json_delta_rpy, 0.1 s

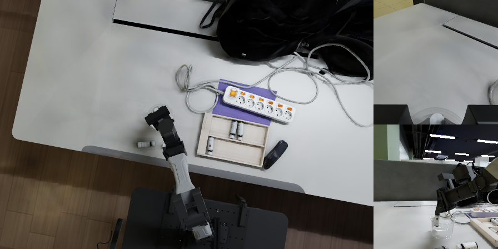R 453 277 96, 67 57 -47, 65 -76 1, 18. Camera 326 114 1508, 7 2 -100, 18 -98 -1

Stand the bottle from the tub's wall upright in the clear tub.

{"arm": {"position": {"x": -0.1, "y": -0.1, "z": -0.7}, "rotation": {"roll": -0.1, "pitch": 0.1, "yaw": 0.0}, "grip": 0.16}}
